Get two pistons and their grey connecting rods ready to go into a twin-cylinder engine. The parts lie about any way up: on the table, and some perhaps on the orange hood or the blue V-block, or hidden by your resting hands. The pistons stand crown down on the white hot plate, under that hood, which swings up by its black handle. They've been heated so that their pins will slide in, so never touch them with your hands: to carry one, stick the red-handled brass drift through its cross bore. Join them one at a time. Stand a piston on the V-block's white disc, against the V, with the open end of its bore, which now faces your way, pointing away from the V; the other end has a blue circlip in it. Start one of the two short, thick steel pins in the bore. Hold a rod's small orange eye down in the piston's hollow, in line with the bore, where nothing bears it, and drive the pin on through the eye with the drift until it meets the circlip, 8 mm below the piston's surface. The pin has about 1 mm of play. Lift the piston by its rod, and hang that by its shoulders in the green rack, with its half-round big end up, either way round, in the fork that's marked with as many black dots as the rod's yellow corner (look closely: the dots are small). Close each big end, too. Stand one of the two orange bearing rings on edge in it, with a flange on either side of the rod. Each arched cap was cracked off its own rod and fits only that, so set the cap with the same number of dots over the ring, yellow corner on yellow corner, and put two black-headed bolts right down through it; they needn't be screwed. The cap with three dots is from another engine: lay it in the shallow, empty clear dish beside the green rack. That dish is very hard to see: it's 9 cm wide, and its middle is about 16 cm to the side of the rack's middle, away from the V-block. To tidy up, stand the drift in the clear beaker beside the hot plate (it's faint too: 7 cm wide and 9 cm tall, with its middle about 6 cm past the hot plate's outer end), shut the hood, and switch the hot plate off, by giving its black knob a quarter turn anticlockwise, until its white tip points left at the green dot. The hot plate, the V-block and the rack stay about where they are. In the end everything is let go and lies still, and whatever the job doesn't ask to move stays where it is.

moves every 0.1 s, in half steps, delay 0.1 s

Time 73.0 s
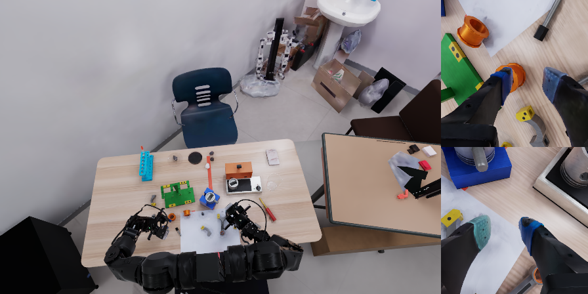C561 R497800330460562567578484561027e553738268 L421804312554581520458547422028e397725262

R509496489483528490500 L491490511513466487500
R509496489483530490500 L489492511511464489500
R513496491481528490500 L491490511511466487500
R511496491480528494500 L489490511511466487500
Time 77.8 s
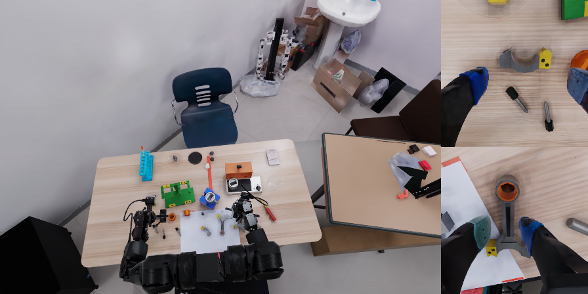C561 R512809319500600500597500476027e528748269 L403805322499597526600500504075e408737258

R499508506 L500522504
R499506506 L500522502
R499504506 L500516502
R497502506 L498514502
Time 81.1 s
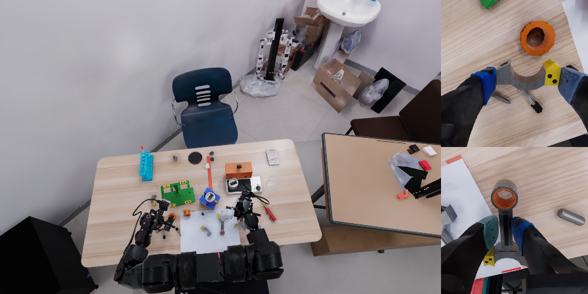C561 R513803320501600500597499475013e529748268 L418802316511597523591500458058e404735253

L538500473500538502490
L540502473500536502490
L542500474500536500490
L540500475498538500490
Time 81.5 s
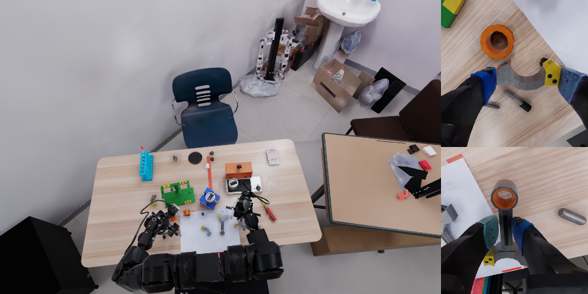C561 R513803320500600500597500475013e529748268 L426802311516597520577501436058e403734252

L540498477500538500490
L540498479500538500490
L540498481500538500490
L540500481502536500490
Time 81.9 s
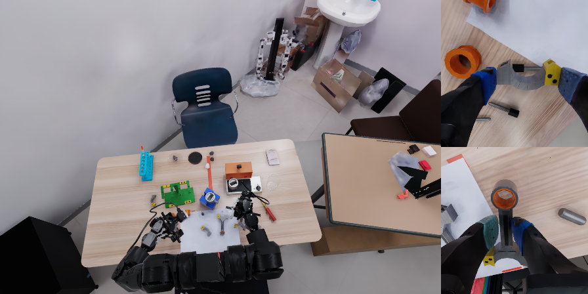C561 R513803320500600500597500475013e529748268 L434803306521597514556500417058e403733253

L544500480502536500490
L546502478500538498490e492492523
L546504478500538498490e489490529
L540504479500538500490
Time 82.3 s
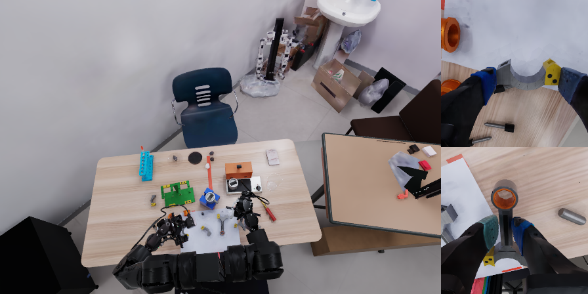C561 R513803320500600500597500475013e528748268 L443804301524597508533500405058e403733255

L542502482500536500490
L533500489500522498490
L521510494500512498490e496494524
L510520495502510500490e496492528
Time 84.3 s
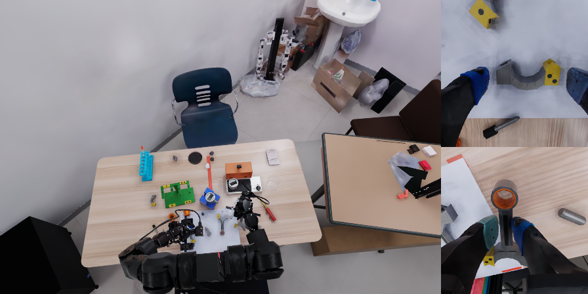C561 R513803320500600500597500475013e528748268 L451812297525597502507500400075e404733265

hold
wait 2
R482490504499504512490 L492470501
R463482511496508524490 L486442503502500498500
R467482513496508524490 L485444509
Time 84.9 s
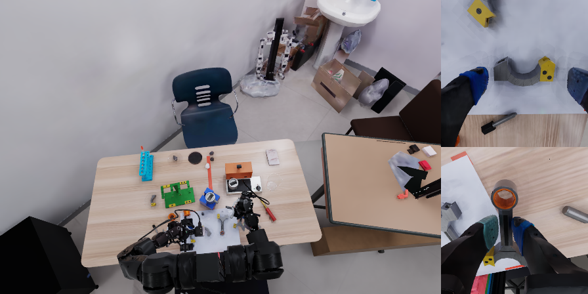C561 R511802319495600499596504473013e528748269 L450809296526597501508499400075e403732264

R464478519498508526490 L499458514515502489500
R456474516495512532490 L511464517524502480500
R454470520495512532490 L509468515528502476500
R452472520495512534490 L511470513526504476500
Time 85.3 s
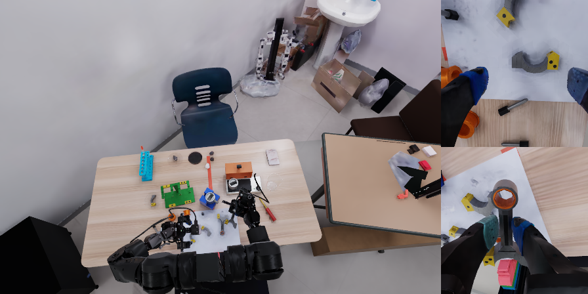C561 R501797322473596497591525467013e527748272 L450800300535593513507511401075e398726261

R452472520493514536490 L509470513526504476500
R448470518493514536490 L511470515526502474500
R448470520493512536490 L507472513526502476500
R448470520493512536490e503496516 L505474514526502478500
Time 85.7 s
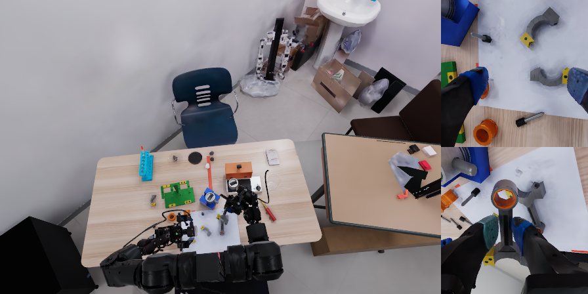C561 R491791326450586496579544458013e526747274 L453794304552580530510529405075e395722257

R452472518493512536490e507496515 L505476514526502478500
R462478517493512530490 L505476514526502478500
R456474516493512532490 L507474513526502476500
R446468519495512538490 L509474515526502476500
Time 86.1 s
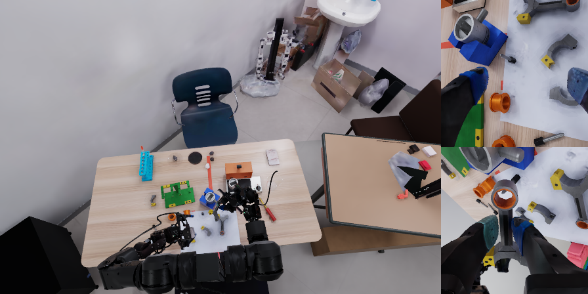C561 R481785328429570497562560449013e524747277 L456787308566561544515546413075e394721255

R450470518497510534490e495498510 L509476515526502476500
R463478515496510528490e505498508 L511476515526502476500
R477490508497506516490 L509476515526502476500
R485494507495504510490 L509474515526502476500
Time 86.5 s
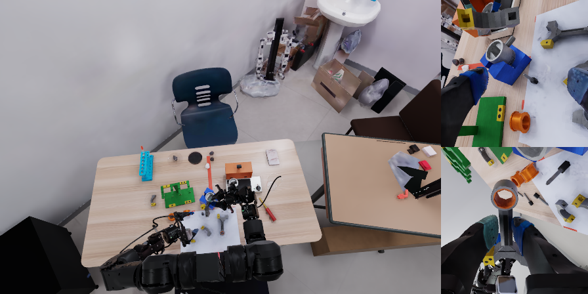C561 R472779331415552501543570443013e522747278 L459781312576538553524559423075e395723254

R490494505497502506490 L507476515524502478500
R495496506 L507482513520502482500
R498496504e514498503 L505486512515500485500
R500496504e516498505 L503488510513500487500
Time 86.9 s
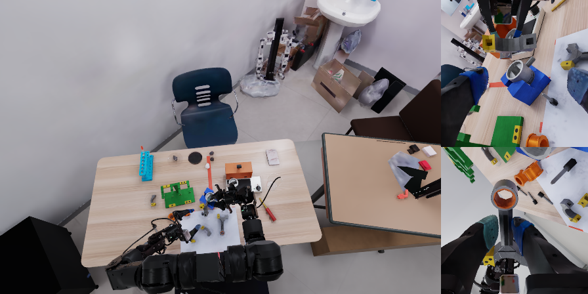C561 R470779332413549502539571442013e521747278 L461776314581517556532567433075e398727255

R502504500 L501488510511500489500
L501488510511500491500
L503486510513500491500
L503486510511500489500
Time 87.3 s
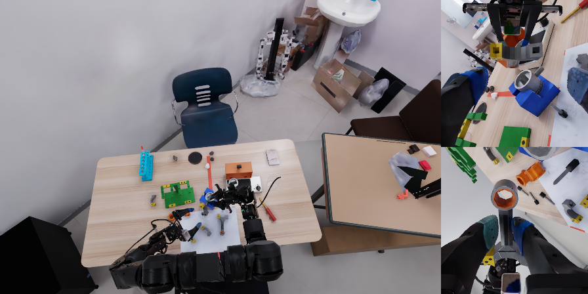C561 R470779332413550502539571442013e522747278 L462774316583506556537569438075e400730255

L501490510509498493500
L497496508
L498498504
hold
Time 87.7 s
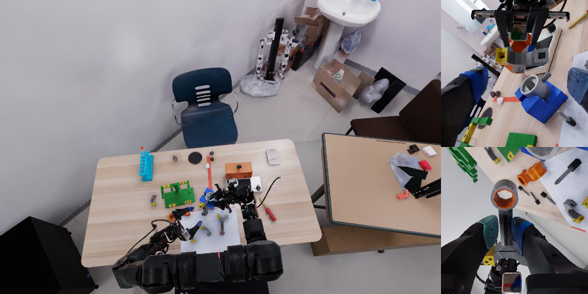C561 R470779332413549502539571442013e523747278 L462772317582501557540570441075e402731256

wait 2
L511498509
L521498516
L523498516500502502500
L519500510
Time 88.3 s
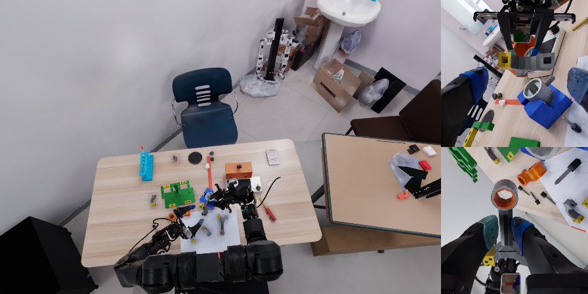C561 R470779332413549502539571442013e523747278 L464772319582499557541571442075e402732257

L513500507
L516502503
L516502505
L515504507
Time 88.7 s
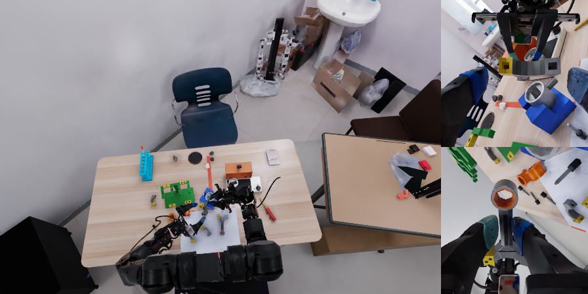C561 R470779332413549502539571442013e523747278 L467771321582500557540571442075e403733258

L513504507498500502500
L510506505
L506504499
L504502496
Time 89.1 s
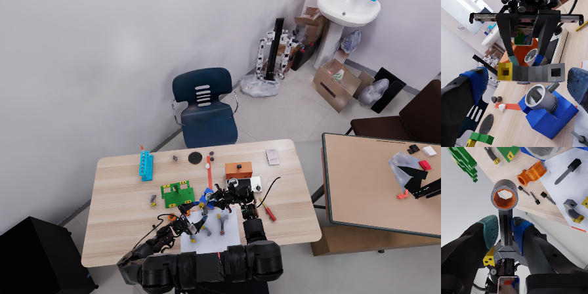C561 R470779332413549502539571442013e523747278 L468771323582500558541571442075e404734259

L502504496
L502504496
L502504496
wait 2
L500500500500500500460
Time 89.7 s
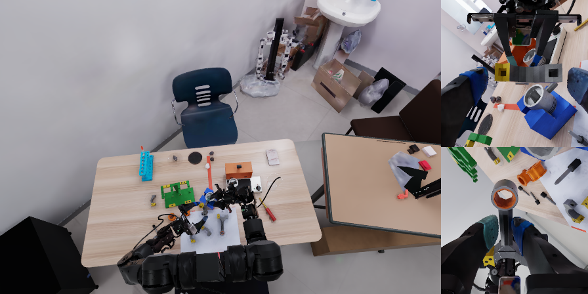C561 R470779332413549502539571442013e523747278 L469772322582501557540571442075e405734259

L500500500500500500460
L500500500500500500460
L500502500500500500460
L500500500500500500460
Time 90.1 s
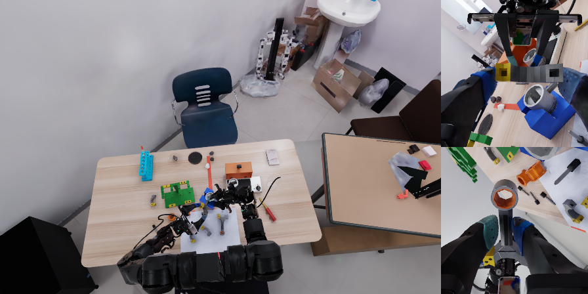C561 R470779332413549502539571442013e523747278 L469772323582501557540571442058e405734259

L502500498500502500460
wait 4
R500500500500500500519
R500500500500500500519
R502500500500500500514
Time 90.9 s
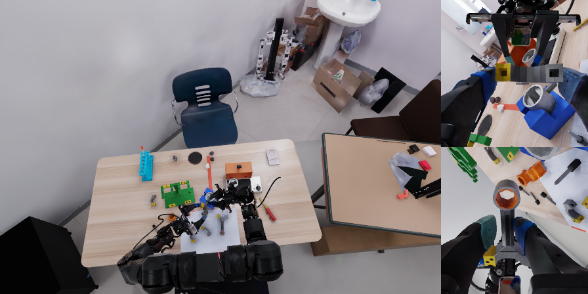C561 R470779332413549502539571442023e523747278 L469772322583501556539571441058e405734259

L498496504
L498496504
L498498504
hold
R528488498502498498500
R554476497
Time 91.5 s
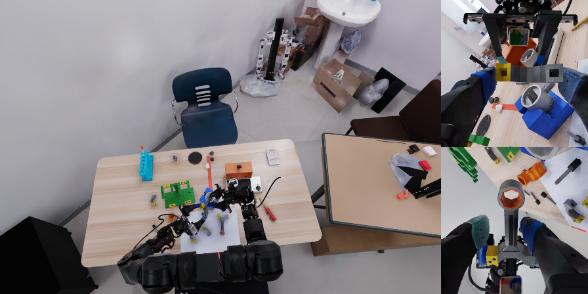C561 R470778332413549502539571442030e524747278 L469772322583502556539571441058e405734259

R564472500502500496500
R561494495513496489500 L499496508495510512490
R561512491524490482500 L499496514490520521490
R561522489526488478500 L496490522492524527490
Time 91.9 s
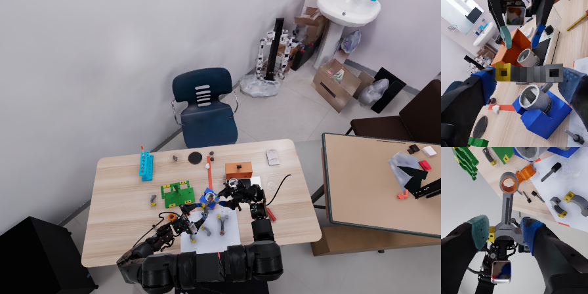C561 R482775332416554503545573448030e531746277 L469772323585507552533570437058e404733261

R561524491526488476500 L498492522492526527490
R559524493528486478500 L500492520490526525490
R557526491528486478500 L498492522490524525490
R559526491526488478500 L496496522492524527490
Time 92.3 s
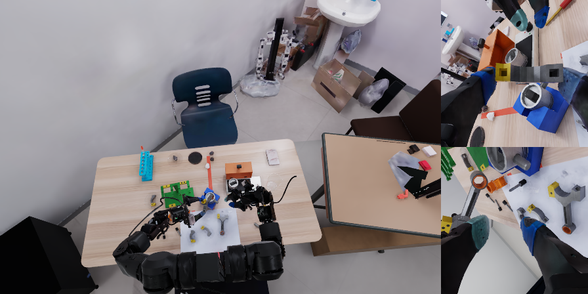C561 R494780330424565507560573468030e538745273 L470771326591526534508568427058e402728269

R559524491526488478500e544486474 L496496524492524527490
R561524493528488476500e545484472 L500492522490526525490
R557526487526486476500 L498492522490526525490
R554526485524486478500 L498492524490524525490
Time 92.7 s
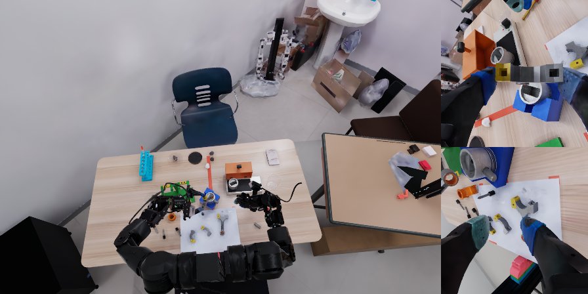C561 R507784330435574516573567489030e546743269 L469770330589544514481561423058e403725278

R557524487526486478500 L498494524490524525490
R559522491528488478500 L498498524492522523490
R559524491526488478500 L496504522492520523490
R559524489526488478500 L495522514495512514490
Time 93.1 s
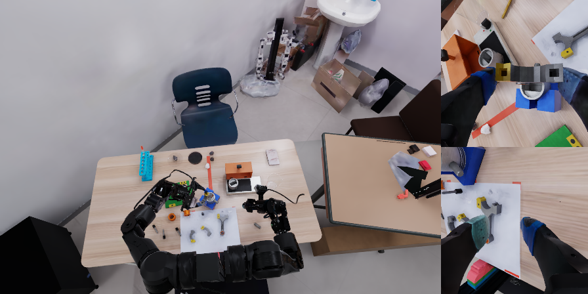C561 R518789328445580525583555509030e551740262 L469769333581559495459550424058e408721289

R561526487526488478500 L495534508497504506490e527520510
R559526487524488478500 L492538499e518526498
R559524487524488478500 L500526496
R561524487524488478500 L500514498
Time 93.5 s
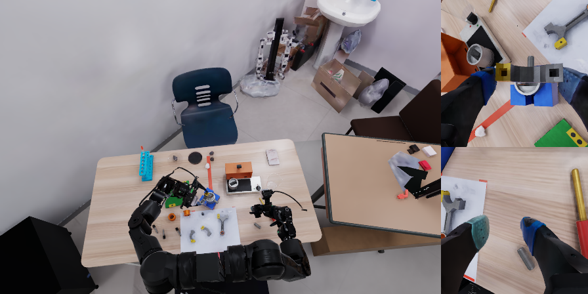C561 R529793328454581537589538527030e555737257 L469775335577563490453547425058e413722292

R562526485524488478500 L498508498
R555526487522490480500 L498504498
R547522486518492483500 L498504498
R539518489513494485500e519480494 L498504498
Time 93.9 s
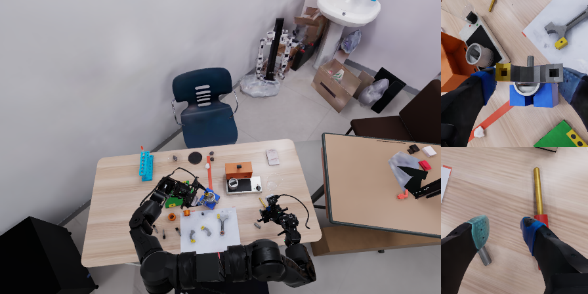C561 R540798327462579549590518540030e558734252 L469775335578562491453547425058e414722292

R525512492507496491500e518482500 L498504498
R519514490505494492500
R517514489505496492500
R519512488505496492500 Le504510496
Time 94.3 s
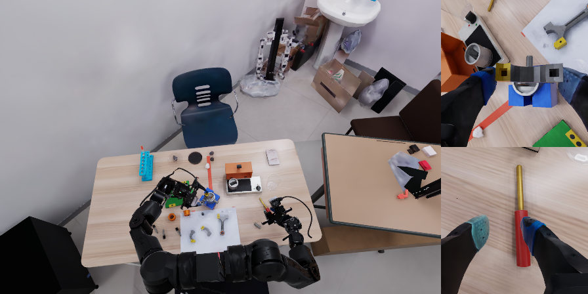C561 R546799327466577554590509544030e560732252 L469776335578562490453547425058e414723292

R515510489505496494500 Le504510496
R517512489505496494500
R515512491505496494500e514486505
R515512489503496494500e516484505
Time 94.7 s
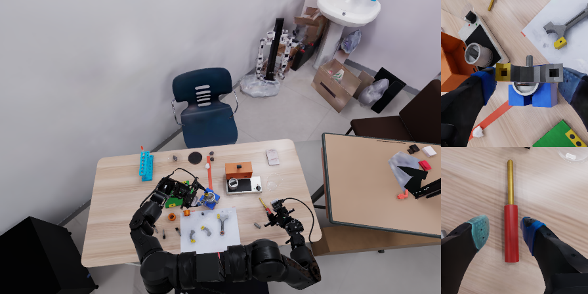C561 R549800326468575557589502546030e560731251 L469776335578562491453547425058e414723292

R511508491
R505504494
R502504496
R502504496
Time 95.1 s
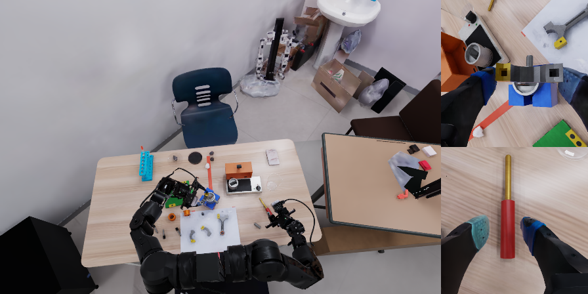C561 R550801325468575558588501548030e562729252 L469776335578562491453547425058e414724292

R502504496
R503504494
R500502496
hold
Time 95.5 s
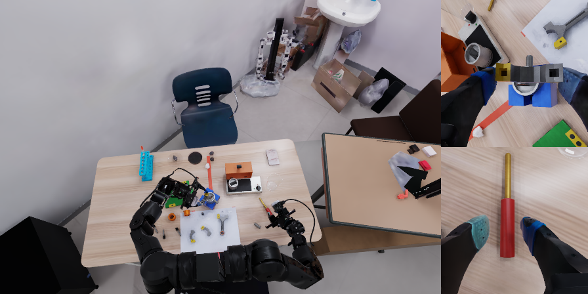C561 R550801325468575558588501548030e562729252 L469776335578562491453547425058e414724292

R493516505502500500505 L500508502500500502490
R489528513502500502505 L498514504
R489524515 L498512502502498502490
R491518513 L496508500
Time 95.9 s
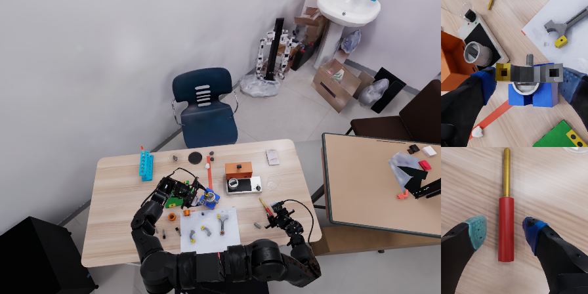C561 R550805326469576558588500548035e561731254 L469777335577563491453547425058e415724292

R491518511 L496510498
R489518511 L496506502
R491514511 L498506502
R493508507e503500514 L498506502
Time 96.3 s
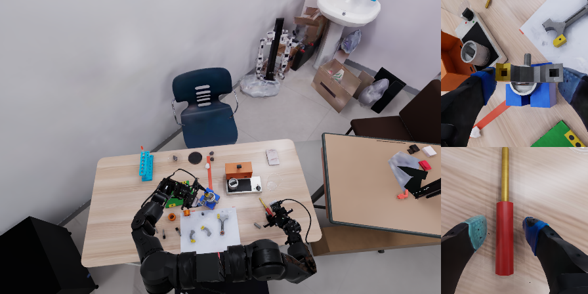C561 R549809328469575558588500547035e559734257 L469778335577563491453546425058e415725292

R493508507e503498514 L498508500
R497510508 L498508500
R497508512 L498510500
R495508510 L500508500
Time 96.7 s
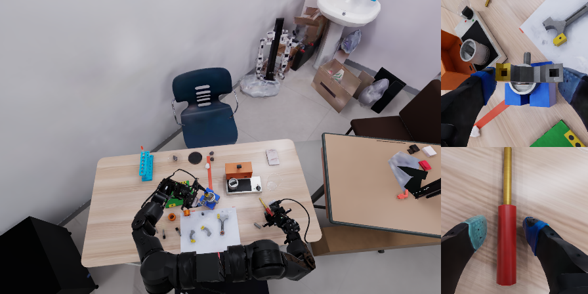C561 R548811329468575557588500548035e558734259 L468779335577563492454547425058e416725292

R493504505 L498506500
R496500504 L498504500
R496498504
R496498504
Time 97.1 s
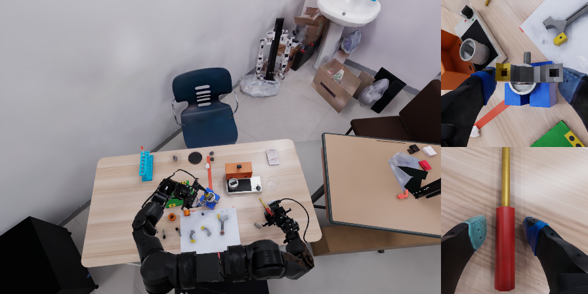C561 R548812329468575558588500548035e558735260 L469780335577563492454547425058e416725292

R496498504
R496500502
hold
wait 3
R500500500500500500465
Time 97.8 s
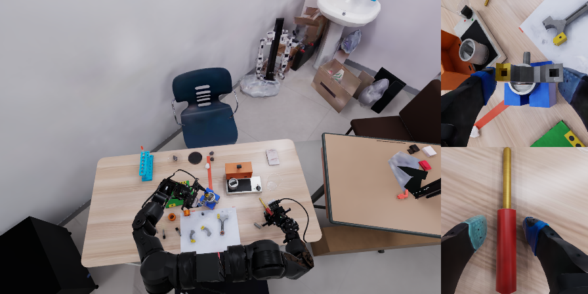C561 R547811330468575558588501548035e557735260 L469780335577563492454547425058e416725292

R500500500500500500465
R500500500500500500480
R500500500500500500483
R500500500500500500483
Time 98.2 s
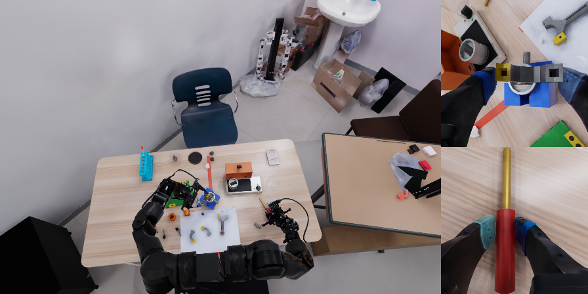C561 R547811330468575558588501548018e558735260 L469780335577563492454547425058e416725292

R500500500500500500483
R504470500 L500506500
R506440501 L500512500498502500490
R506448503502498498490 L500512498
R472472498504488498490 L500508500
R441486487502478500490 L502506500
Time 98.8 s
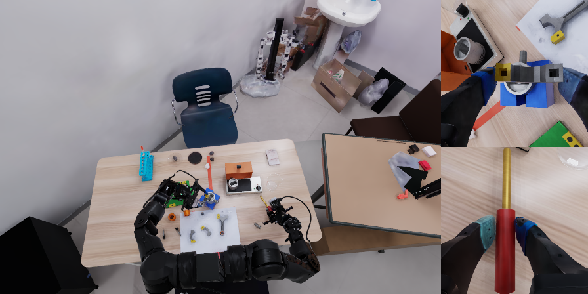C561 R547804330468575558587500549018e561731257 L468782335577563491453546425058e417725293

R437486486500478500490 L502508500
R433490486500478502490 L502506498
R427492488502476504490 L500504500
R423492487502476504490 L500504498
